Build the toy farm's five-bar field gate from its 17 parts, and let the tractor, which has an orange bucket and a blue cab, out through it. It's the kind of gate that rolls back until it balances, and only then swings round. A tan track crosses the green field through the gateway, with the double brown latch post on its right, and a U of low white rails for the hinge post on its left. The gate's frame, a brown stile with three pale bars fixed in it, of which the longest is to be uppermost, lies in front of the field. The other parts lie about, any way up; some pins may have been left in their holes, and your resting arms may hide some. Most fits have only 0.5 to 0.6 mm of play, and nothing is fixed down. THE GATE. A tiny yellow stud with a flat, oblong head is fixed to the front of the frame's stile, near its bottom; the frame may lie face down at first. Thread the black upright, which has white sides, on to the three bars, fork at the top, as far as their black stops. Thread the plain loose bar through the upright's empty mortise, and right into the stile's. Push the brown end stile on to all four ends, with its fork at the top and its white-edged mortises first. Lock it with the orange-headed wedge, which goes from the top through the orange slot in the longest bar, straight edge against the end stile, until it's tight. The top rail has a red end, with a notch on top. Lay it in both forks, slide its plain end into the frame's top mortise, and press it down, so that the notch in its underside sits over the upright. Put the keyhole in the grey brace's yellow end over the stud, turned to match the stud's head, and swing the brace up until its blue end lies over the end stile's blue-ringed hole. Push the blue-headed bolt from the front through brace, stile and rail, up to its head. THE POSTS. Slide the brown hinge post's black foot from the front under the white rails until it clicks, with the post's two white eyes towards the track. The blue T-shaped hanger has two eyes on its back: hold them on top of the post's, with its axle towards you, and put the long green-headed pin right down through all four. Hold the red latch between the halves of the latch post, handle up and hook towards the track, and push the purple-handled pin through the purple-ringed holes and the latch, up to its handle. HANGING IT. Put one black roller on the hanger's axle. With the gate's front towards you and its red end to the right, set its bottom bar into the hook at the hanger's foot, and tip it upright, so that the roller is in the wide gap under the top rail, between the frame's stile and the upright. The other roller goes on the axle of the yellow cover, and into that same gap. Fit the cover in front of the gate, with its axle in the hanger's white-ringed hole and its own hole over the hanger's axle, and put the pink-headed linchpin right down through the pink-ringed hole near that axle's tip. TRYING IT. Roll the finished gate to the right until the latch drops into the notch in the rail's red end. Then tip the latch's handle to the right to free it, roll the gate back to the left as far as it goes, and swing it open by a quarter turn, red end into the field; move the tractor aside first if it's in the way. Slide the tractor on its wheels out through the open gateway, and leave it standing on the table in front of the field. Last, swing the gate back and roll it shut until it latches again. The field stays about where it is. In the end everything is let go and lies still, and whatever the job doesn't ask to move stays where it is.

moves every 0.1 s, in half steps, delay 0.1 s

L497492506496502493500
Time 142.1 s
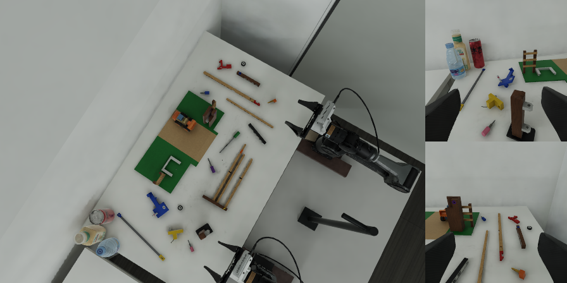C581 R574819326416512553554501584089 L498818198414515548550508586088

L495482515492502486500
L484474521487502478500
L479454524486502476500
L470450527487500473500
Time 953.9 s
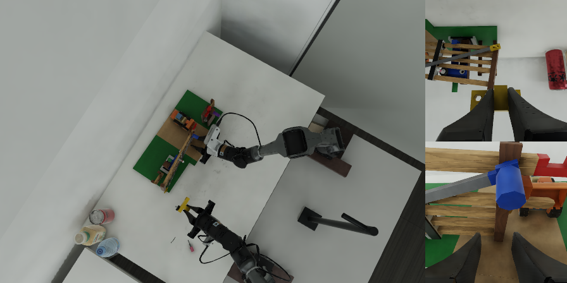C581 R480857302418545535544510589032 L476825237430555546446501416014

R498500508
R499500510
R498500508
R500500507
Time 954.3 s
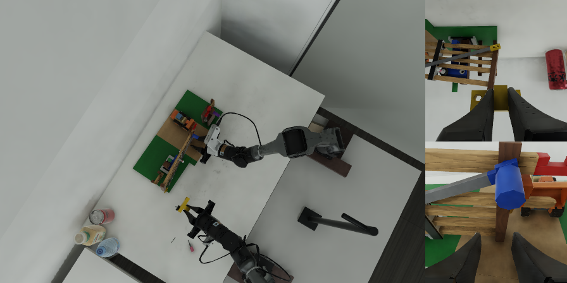C581 R480857302418545534544512589032 L476825237430555546446501416014

R500500507
R500500504
hold
hold
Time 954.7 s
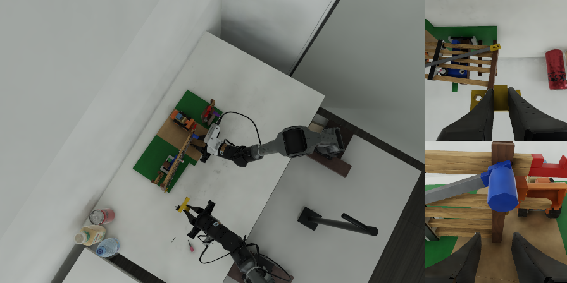C581 R480857303418545535544512589032 L476825237430555546446501416014

hold
R496502500
R492502502
R489504504
R487502505
R487502505
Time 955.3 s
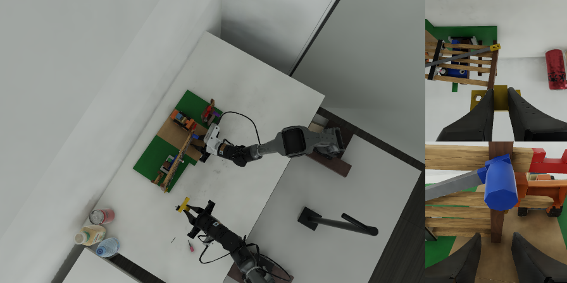C581 R480859304418546535545512589032 L476825237430555546446501416014

R486500504
R489498502
R489498502
R492500502
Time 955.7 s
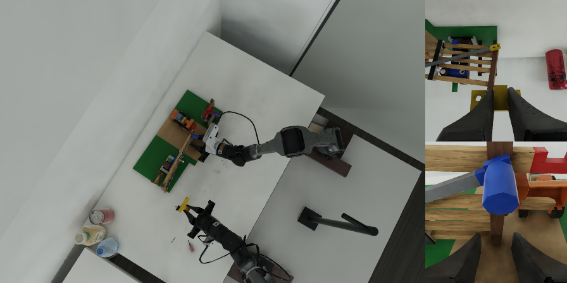C581 R479859304418546535545513588032 L476825237430555546446501416014

R492500502
R492500502
R493500504
R495500503
R495500503
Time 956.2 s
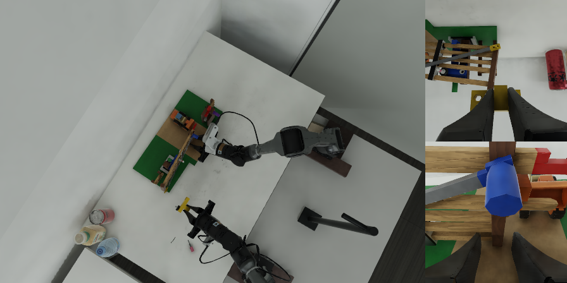C581 R478859304418545535545513588032 L476825237430555546446501416014

R495500503
R498500504
R498500504
R498502504
R498502504
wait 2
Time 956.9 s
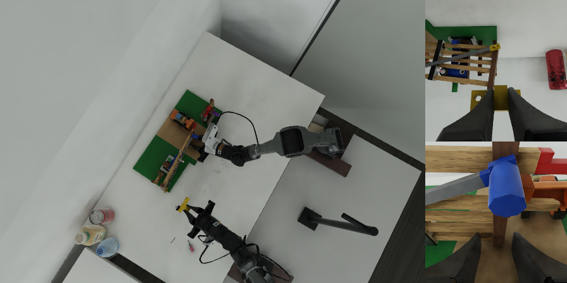C581 R478859304418545535544513589032 L476825237430555546446501416014

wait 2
R499500505
R497502506
R497502506
R499502505
R499502505
R500502504
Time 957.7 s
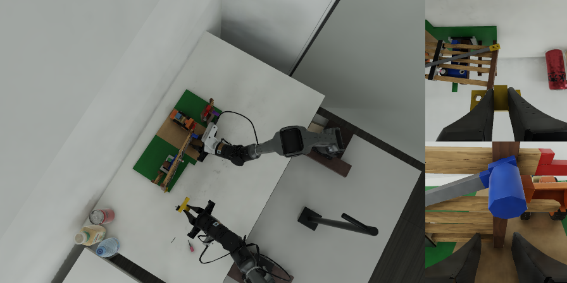C581 R477859304418545535544513589032 L476825237430555546446501416014

R500502504500500500495
R500502504500500500495
R500502504500500500495
R501502502499500498495
R501502502497500499495
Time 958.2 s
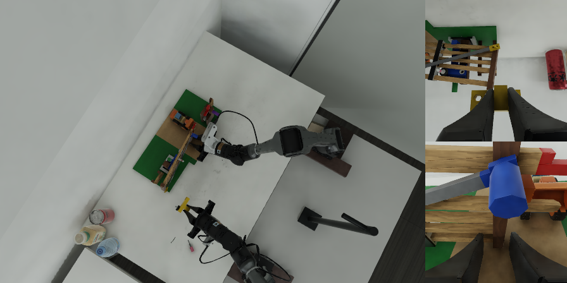C581 R477859305417545535544512589026 L476825237430555546446501416014

R501502502497500499495
R501502502497500499495
R501502502499500498495
R503502501499502498495
